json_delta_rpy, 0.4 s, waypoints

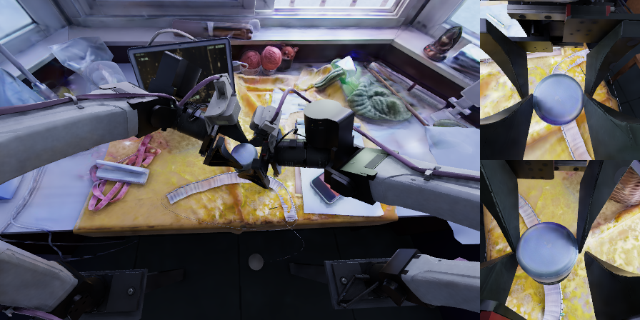R 271 -26 116, 27 89 -37, 96 -30 0, 84. L 272 -15 146, -28 -90 -33, -96 29 3, 61. Camera 55 4 547, 44 -3 -90, -4 -100 2

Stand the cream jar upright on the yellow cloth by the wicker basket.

{"right": {"position": {"x": -1.1, "y": -57.5, "z": 0.7}, "rotation": {"roll": -0.2, "pitch": 8.1, "yaw": -7.4}, "grip": 0.98}, "left": {"position": {"x": 18.3, "y": 50.2, "z": -20.5}, "rotation": {"roll": 2.1, "pitch": 0.6, "yaw": 12.2}, "grip": 0.23}}
